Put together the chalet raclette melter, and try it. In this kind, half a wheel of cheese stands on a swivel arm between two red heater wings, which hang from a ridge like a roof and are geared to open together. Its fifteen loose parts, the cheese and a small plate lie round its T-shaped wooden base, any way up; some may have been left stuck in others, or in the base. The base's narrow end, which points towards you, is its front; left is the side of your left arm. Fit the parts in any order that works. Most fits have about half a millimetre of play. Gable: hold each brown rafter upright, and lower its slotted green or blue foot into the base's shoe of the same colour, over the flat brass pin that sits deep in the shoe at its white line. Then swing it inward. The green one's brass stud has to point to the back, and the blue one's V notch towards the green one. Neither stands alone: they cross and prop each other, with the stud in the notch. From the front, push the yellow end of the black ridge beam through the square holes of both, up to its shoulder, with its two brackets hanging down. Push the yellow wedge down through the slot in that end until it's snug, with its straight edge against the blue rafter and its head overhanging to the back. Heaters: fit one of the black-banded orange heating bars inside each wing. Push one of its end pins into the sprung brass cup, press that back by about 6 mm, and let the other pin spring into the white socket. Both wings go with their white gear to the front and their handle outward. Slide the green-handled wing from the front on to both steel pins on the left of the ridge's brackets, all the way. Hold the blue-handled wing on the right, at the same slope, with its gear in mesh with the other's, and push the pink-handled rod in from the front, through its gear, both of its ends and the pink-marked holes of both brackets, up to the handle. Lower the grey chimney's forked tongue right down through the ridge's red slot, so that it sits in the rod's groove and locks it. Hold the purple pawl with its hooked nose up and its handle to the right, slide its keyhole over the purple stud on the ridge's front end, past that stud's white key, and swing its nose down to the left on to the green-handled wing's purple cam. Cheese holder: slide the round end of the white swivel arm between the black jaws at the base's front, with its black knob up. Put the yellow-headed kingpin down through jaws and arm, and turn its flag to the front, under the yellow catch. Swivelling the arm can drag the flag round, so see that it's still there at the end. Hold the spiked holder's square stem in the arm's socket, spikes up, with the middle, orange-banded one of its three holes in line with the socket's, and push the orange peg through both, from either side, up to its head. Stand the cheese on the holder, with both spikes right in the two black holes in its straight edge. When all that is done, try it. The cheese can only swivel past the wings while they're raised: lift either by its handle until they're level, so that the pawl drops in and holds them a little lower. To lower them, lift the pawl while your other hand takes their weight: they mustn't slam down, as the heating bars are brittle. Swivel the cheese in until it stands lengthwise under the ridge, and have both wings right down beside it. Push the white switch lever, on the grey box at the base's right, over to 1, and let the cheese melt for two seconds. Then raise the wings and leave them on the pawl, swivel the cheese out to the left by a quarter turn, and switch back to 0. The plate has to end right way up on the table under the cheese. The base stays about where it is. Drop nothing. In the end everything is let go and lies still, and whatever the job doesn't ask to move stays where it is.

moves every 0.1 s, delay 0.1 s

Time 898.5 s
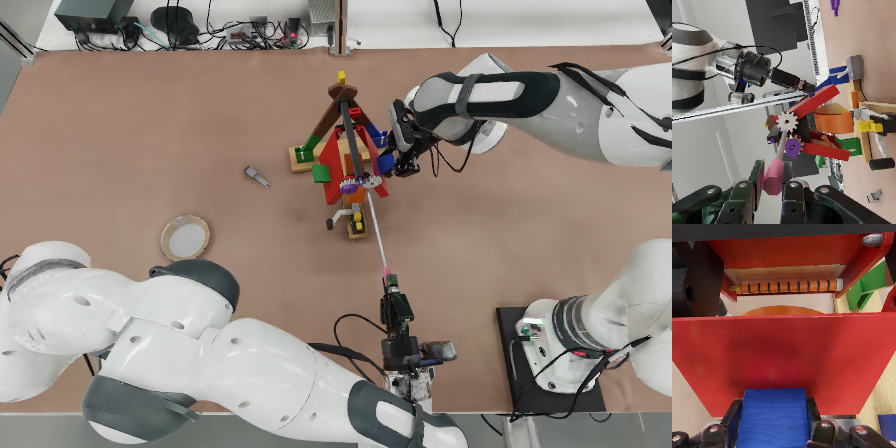C570 R525698365450586492482498598050e602572285 L520678287490495599483599504016e442612253

L502504501
L502503500
L502502501
L502502501
